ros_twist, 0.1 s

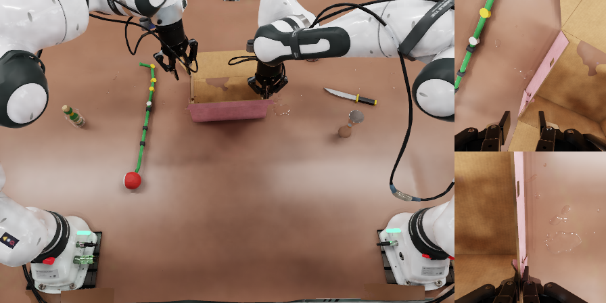R 445 -101 85, -30 0 -95, 6 -100 -2, 6. L 484 168 177, -34 -11 -93, 49 -87 -7, 39. Camera -121 20 1020, 37 1 -93, -1 -100 -1

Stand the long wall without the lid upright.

right_twist: {linear: {x: 0.000, y: 0.000, z: 0.000}, angular: {x: 0.00, y: 0.00, z: 0.00}}
right_gripper: {position: 0.000}
left_twist: {linear: {x: 0.274, y: -0.021, z: -0.045}, angular: {x: 0.02, y: 0.26, z: 1.33}}
left_gripper: {position: 0.046}
